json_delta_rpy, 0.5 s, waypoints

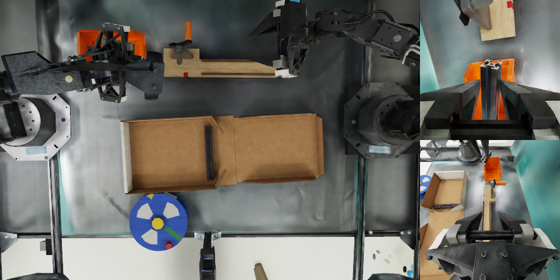R 161 -105 168, 0 78 -62, 100 0 0, 44. L 136 177 162, 32 -15 -94, -93 14 -34, 21. Camera -22 5 864, -3 -1 -100, 0 -100 1

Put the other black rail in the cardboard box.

{"right": {"position": {"x": -0.1, "y": 0.0, "z": 0.0}, "grip": 0.83}, "left": {"position": {"x": -58.9, "y": -35.3, "z": -5.2}, "rotation": {"roll": 1.7, "pitch": -0.6, "yaw": -16.7}, "grip": 0.00}}
